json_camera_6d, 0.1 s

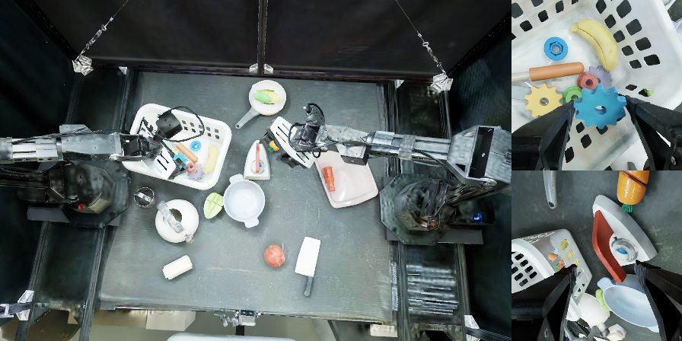R 41 -58 895, -49 4 87, 68 65 35, 59. L -210 -23 892, 45 11 89, 67 62 -42, 51. Camera 962, 0 -26 -97
{"right": {"position": [0.041, -0.058, 0.895], "rotation": [0.552, -0.758, 0.348, 0.676, 0.651, 0.346], "gripper": 0.059}, "left": {"position": [-0.210, -0.023, 0.892], "rotation": [0.594, -0.778, -0.206, 0.666, 0.619, -0.416], "gripper": 0.051}}

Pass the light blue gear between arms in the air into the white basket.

{"right": {"position": [0.049, -0.070, 0.909], "rotation": [0.598, -0.738, 0.311, 0.696, 0.671, 0.254], "gripper": 0.051}, "left": {"position": [-0.218, -0.029, 0.902], "rotation": [0.561, -0.819, -0.116, 0.737, 0.559, -0.381], "gripper": 0.040}}
